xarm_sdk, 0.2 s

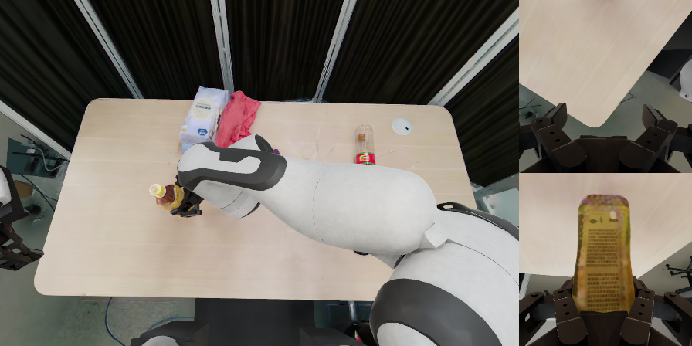R 418 235 156, -20 73 -65, -96 -27 0, 54. L 280 440 354, 0 0 -100, -81 -59 0, 85. Camera 206 2 902, 38 1 -93, 5 -100 1
right.set_servo_cartesian([417.8, 235.2, 156.0, 179.8, 49.6, -74.7])
right.set_gripper_position(537)
left.set_servo_cartesian([279.8, 440.3, 353.8, 179.8, 0.2, -53.7])
left.set_gripper_position(849)

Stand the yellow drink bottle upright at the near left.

right.set_servo_cartesian([412.6, 282.3, 145.8, 179.4, 57.9, -76.6])
right.set_gripper_position(139)
left.set_servo_cartesian([279.8, 440.4, 353.7, 179.8, 0.2, -53.6])
